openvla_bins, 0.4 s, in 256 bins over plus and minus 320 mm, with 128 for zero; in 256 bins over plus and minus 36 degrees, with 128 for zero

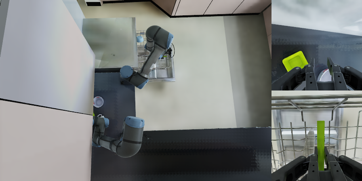R 313 -420 1974, 0 20 98, 4 98 -20, 16. L -449 171 1458, -33 -20 92, -2 -98 -22, 32. Camera 2418, 0 -20 -98

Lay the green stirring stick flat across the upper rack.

128 128 128 128 128 128 1 138 153 135 133 162 70 93
